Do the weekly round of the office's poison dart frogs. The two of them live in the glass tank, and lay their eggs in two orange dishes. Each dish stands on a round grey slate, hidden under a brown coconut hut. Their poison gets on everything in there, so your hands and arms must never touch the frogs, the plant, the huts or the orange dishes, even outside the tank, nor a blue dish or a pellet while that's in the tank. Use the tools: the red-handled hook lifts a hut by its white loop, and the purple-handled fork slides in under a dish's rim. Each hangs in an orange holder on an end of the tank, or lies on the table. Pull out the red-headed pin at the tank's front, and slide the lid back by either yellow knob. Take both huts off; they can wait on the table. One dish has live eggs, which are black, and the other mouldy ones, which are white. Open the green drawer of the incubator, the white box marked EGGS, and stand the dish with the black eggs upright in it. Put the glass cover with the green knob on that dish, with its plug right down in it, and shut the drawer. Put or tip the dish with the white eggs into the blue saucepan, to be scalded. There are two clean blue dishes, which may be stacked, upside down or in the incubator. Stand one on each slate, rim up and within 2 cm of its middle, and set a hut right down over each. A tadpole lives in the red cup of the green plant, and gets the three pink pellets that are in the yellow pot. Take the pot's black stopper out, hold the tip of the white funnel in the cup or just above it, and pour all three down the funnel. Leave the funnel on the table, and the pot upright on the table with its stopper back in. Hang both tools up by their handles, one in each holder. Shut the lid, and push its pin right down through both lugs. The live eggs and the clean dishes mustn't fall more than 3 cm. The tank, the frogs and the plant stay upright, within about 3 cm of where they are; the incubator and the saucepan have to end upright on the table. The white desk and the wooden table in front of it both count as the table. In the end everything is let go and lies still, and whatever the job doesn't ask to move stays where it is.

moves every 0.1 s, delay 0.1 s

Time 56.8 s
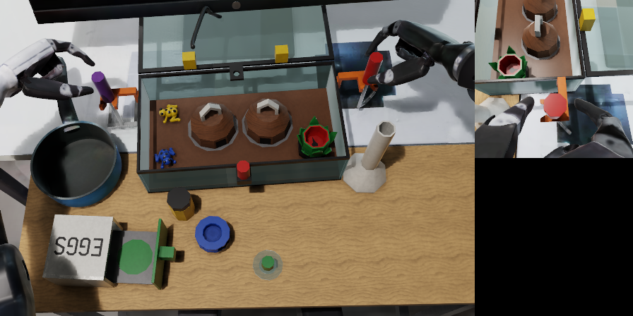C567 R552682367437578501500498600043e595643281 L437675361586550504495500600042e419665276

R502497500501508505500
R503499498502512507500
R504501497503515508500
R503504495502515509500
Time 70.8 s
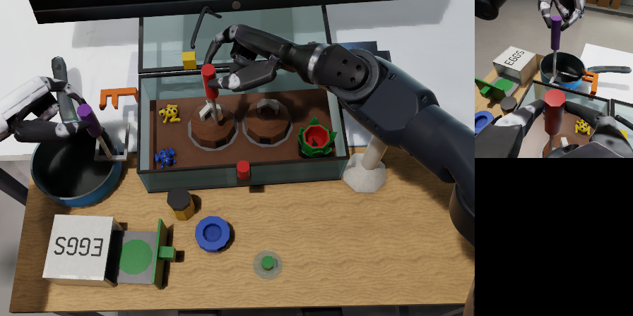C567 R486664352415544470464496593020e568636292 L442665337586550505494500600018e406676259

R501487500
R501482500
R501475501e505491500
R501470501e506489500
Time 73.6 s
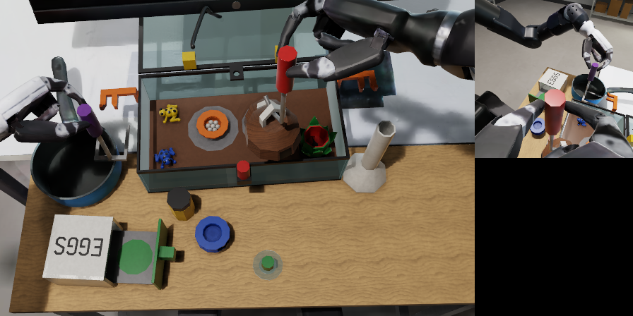C567 R515624327417543465459496591020e604612274 L442665337586550505494500600018e406676259

R530501481
R531501478500499500490
R529501481
R529504482
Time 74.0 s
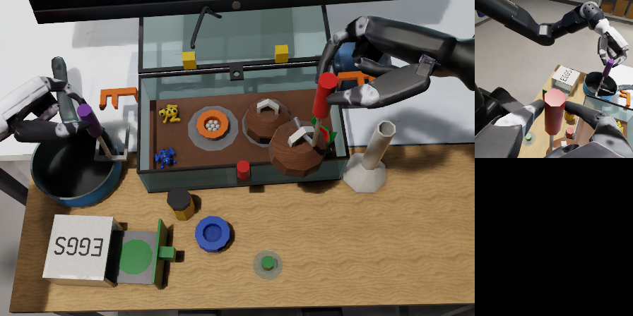C567 R524624320418543464458496591020e612611267 L442665337586550505494500600018e406676259

R530507479500500500490
R528509481
R527516484500500500490
R525524483
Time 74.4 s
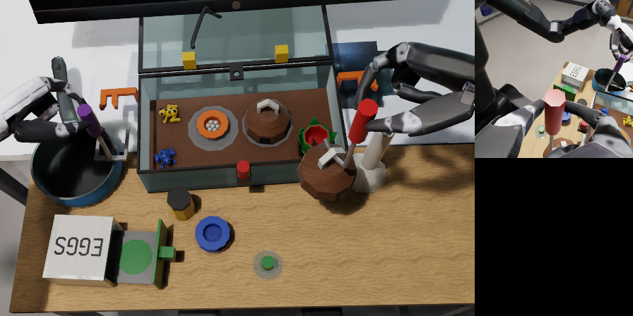C567 R534626313418543463457495590020e619612258 L442665337586550505494500600018e406676259

R522527485
R521530486
R520532486498500499490
R518529489
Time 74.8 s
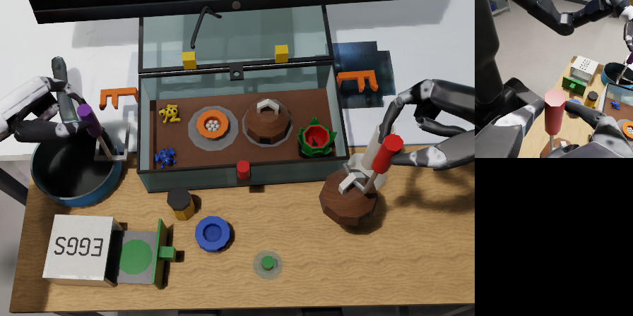C567 R541635306418544462456495589020e624614251 L442665337586550505494500600018e406676259

R518530489
R519532487
R518530488499500500490
R515531491e506521489
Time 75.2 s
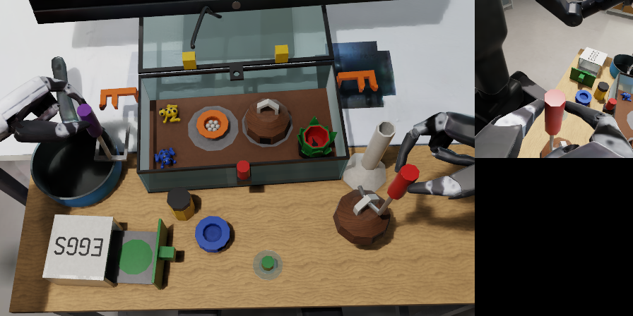C567 R547645301419544461455495589020e627618246 L442665337586550505494500600018e406676259

R511531492e505525492
R507534495
R502536496
R500532499
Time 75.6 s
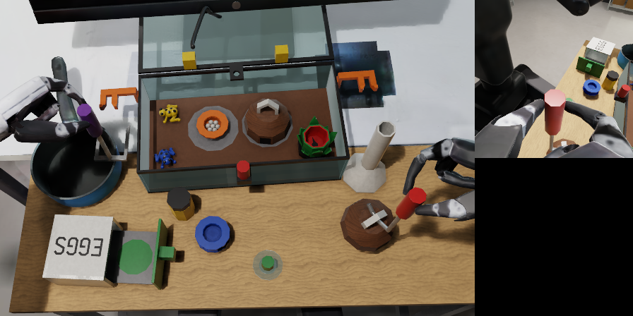C567 R551656299419545461455496589020e629625243 L442665337586550505494500600018e406676259

R499528499e499529500
R499524500e499530499
R499523498
R500517497
